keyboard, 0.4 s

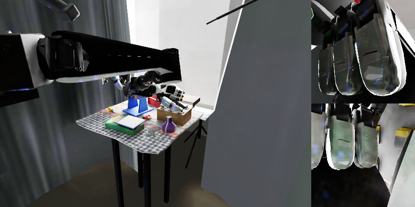R 124 334 786, 31 93 -22, -56 -1 -83, 33, tips 52 102 66, 58 46 74, 21 78 1, 33 77 -15, 45 76 -30. L -180 285 969, 48 55 -68, 71 21 67, 13, tips 28 -99 67, 31 -62 74, 12 -85 1, 27 -83 -11, 43 -81 -24. Camera 416, 0 37 93, 100 0 0

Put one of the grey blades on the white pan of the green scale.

R> d1 f10 x6 L> x13
